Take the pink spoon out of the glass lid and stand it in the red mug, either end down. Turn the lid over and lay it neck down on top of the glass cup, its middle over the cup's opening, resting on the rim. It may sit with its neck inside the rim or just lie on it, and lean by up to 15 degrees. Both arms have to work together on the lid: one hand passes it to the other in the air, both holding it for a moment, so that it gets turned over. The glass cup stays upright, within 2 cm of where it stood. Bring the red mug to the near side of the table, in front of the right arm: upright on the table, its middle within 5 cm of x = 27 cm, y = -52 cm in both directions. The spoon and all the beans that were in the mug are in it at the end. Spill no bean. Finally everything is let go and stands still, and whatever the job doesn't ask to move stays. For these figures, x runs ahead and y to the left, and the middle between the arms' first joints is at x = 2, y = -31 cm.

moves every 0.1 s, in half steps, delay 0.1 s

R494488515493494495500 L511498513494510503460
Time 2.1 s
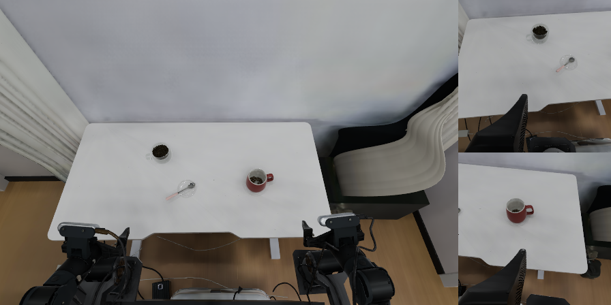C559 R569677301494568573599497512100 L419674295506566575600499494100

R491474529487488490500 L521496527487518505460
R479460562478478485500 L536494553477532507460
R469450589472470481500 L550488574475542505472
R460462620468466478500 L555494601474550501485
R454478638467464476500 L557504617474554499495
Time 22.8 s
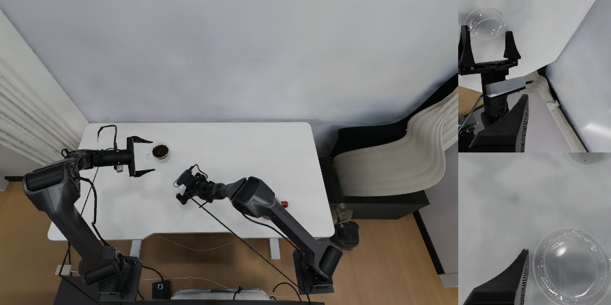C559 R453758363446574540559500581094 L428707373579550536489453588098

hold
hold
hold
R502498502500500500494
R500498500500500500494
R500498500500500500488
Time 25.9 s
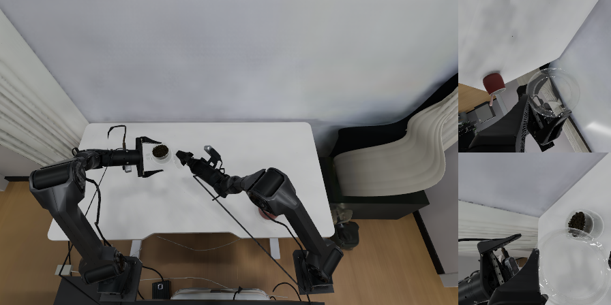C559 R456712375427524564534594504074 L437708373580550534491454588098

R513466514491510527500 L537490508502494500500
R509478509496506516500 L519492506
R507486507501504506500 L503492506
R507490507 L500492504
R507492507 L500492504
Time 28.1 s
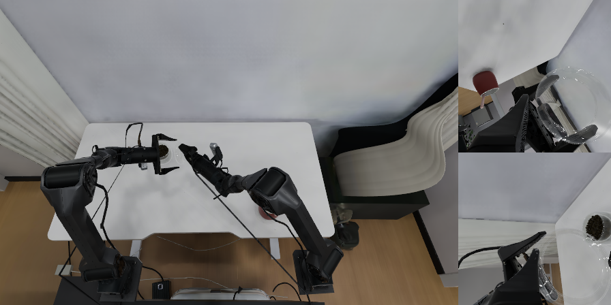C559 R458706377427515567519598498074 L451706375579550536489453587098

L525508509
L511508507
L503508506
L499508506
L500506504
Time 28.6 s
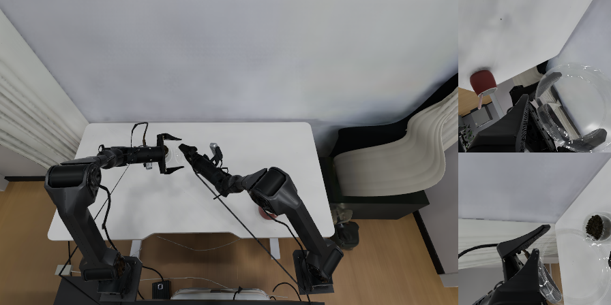C559 R458706377427515567519598498074 L455707376579550537489453587098

L502506504
L502506504
L500504504
hold
hold
hold
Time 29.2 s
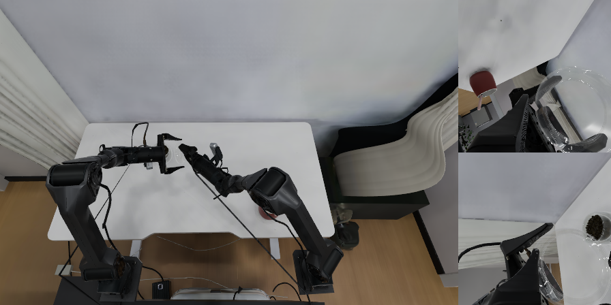C559 R458706377427515567519598498074 L455708376579550537489453588098

hold
L500498500500500500494
L500498500500500500494
L500500500500500500488
L500500498500500500488
L500500500500500500488
L500500500500500500494
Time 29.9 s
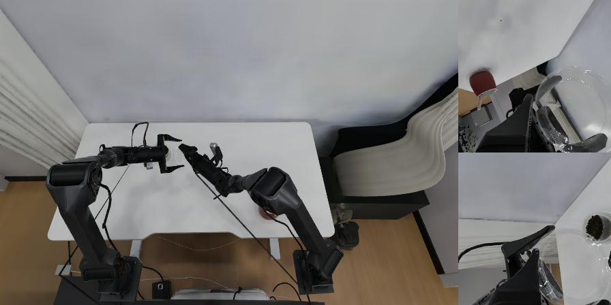C559 R458706377427515567519598498074 L455707376579550537489453588090

L500500500500500500494
L500500500500500500494
R500502500500500500519 L500500500500500500504
R500500500500500500519
R523498495500500500511
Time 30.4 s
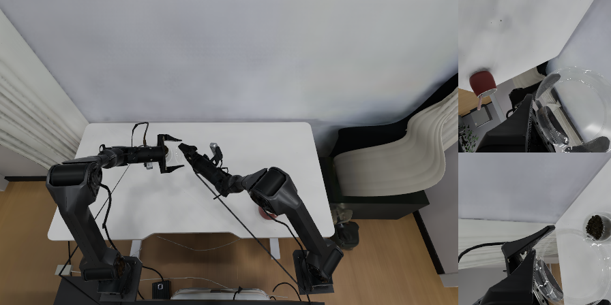C559 R458706377427515567519598498086 L455708376579550537489453588090

R544496489
R571494482 L494504503507502511500
R585494476 L489510509512504521500
R594490469 L480518518522508537500
R601488465 L473518523531514548500
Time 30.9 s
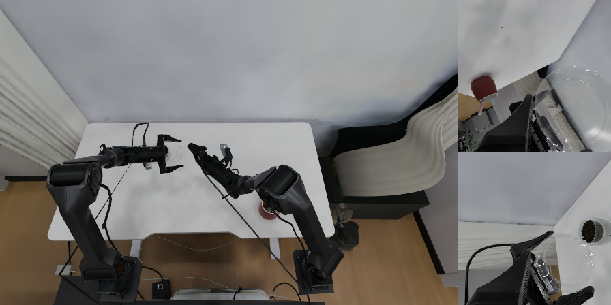C559 R469703375428515568519598498092 L454710377575554538492451587090

R586490468 L466518528536518557500
R570494472 L464516532537520561500
R539498480 L462516534537520563500
R518502488 L462518534537522565500
R505506493 L460518534537524565500
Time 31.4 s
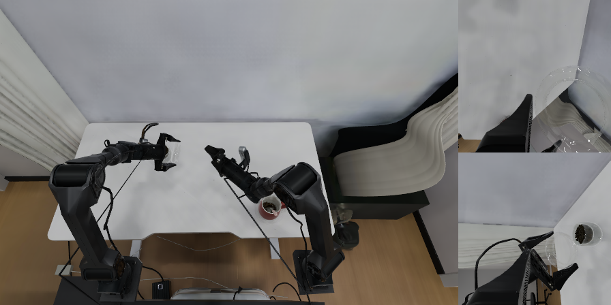C559 R484700370428514568518598499092 L447716383556571542522438575090

R503508492 L460516536537524565500
R503510492 L457518537535524564500
R503510494 L455520537531524566500
R502508496 L454528535528526568500
R500506498 L450534534526526568500
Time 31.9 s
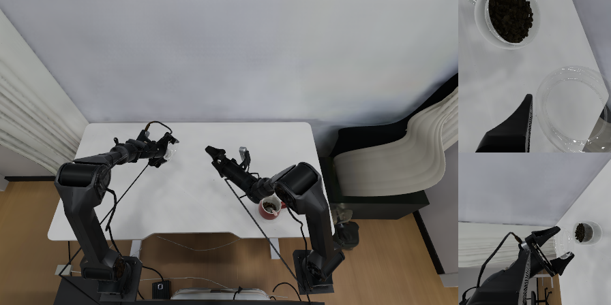C559 R484700370428514568518598499092 L440720389532580551559441555090

R500506498 L447534536526526568500
R500504498 L447530538524526567500
R500504498 L449524540526528568500
L451520543527530566500
L454516545531532564500
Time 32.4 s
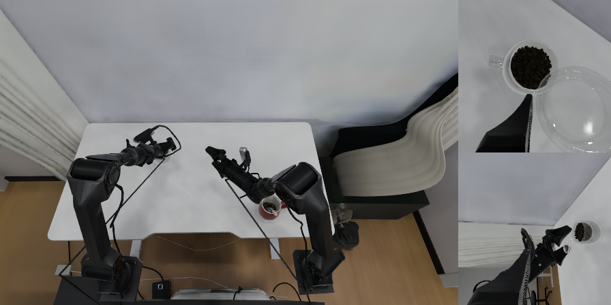C559 R484701369428514567518598498092 L430728394507580559588467534090

L458514547533534560500
L468512549536536551500
L475516545538540541500
L478516536533536524500
L477512527527530511500
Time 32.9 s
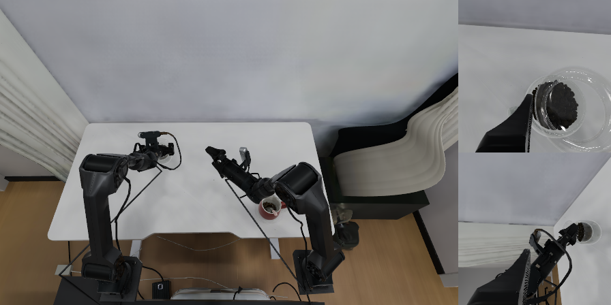C559 R484701369428514567518598498092 L424734403498567574600497506090

L484502518518518504500
L493494511512510501500
L497490506508504501500
L499490506506502501500
L498492504
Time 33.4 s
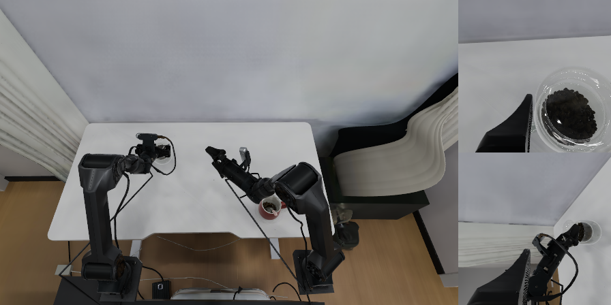C559 R484701369428514567518598498092 L421736405503562579600500496090

L500492504
L500492504
L500496502
hold
hold
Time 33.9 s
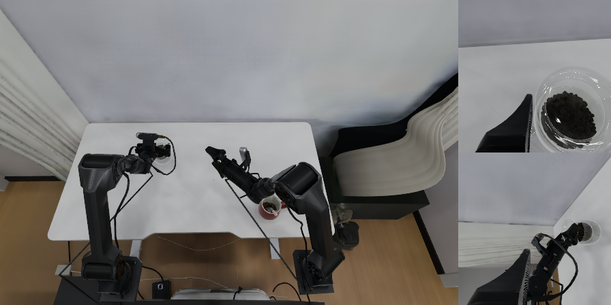C559 R484701369428514567518598498092 L421735406503560580600500495090

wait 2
L500508498
L500514496
L500520496
L500522496
L500516498
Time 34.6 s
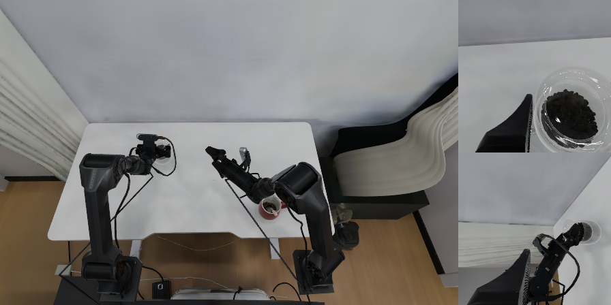C559 R484701369428514567518598498092 L421737405503560580600500495090

L500514500498502500500
L500514500496502500500
L502512502494502499500
L500510504490500499500
L498508504488500501500
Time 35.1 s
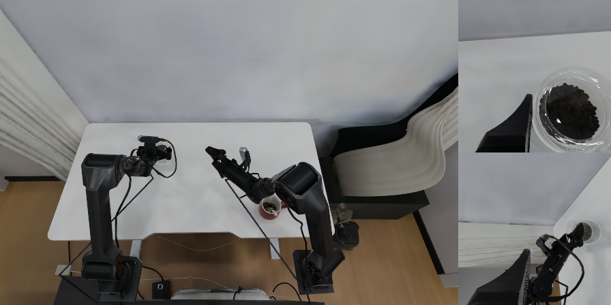C559 R484701369428514567518598498092 L422739405505561579600500494090

L498508504486498500500
L498506502486500500500
L498502504486500500500
L498498504490500501500
L500496504
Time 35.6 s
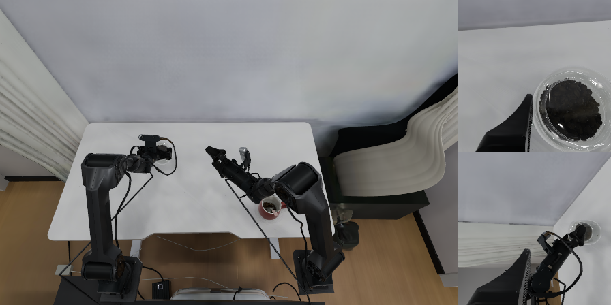C559 R484701369428514567518598498092 L422742404505568573600500494090

L500492504
L500492504
L500492504
L500492504
L500492504
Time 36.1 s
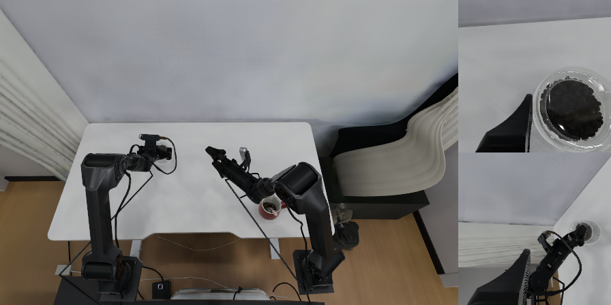C559 R484701369428514567518598498092 L422742404505570571600500494090

L500494504
L500496504
hold
hold
hold
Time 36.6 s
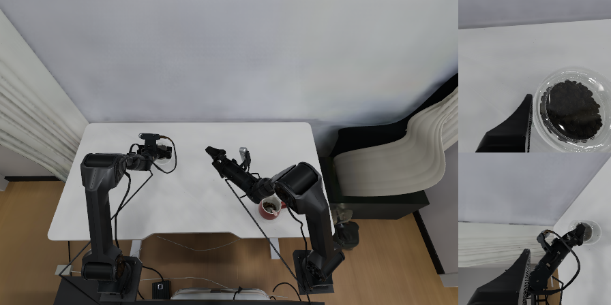C559 R484701369428514567518598498092 L422741405505570572600500494090

hold
L500500500500500500514
L500500500500500500510
L499478494500500500507
L500460486
L499440474
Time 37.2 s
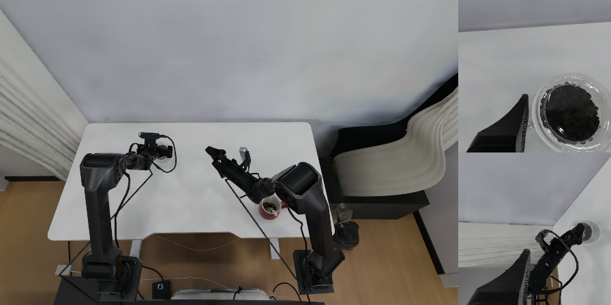C559 R484701369428514567518598498092 L422739405505569573600500494098

L498434462
L498424447
L497416441
L496426445
L497442453
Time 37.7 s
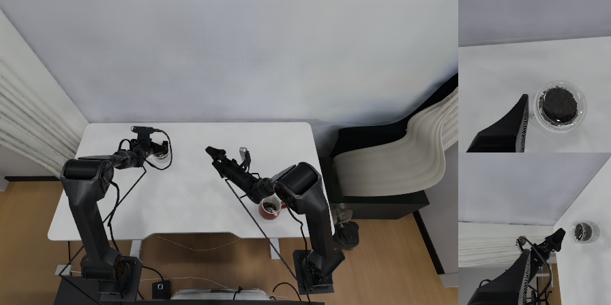C559 R484701369428514567518598498092 L421720399504568574600500494098

L500476468
L501500478494500501500
L500514486494500501500
L499516488
L499514488
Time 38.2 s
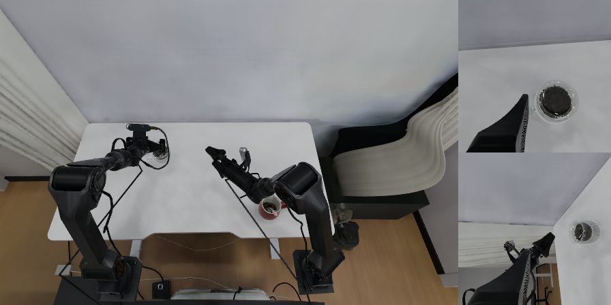C559 R484701369428514567518598498092 L421713396504568574600500494098

L499514488
L499512492
L500508496
L500504498
hold
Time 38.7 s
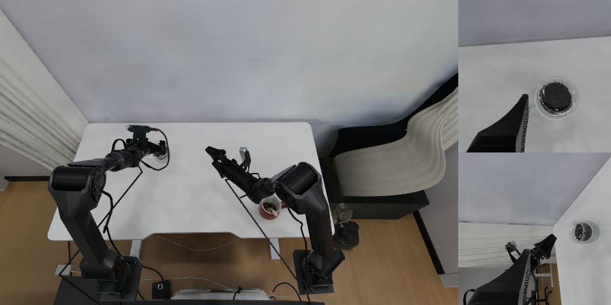C559 R484701369428514567518598498092 L421714395504569572600500495098

hold
hold
hold
hold
hold
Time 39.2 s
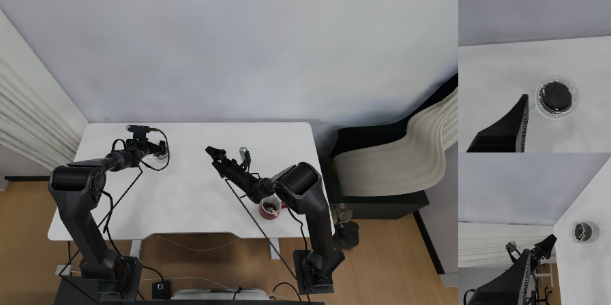C559 R484701369428514567518598498092 L421714394504569572600500495098

hold
hold
hold
hold
hold
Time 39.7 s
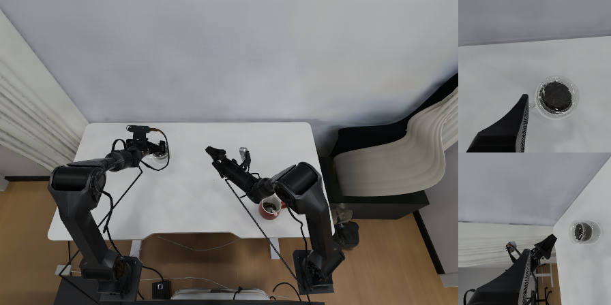C559 R484701369428514567518598498092 L421714394504569572600500495098

done
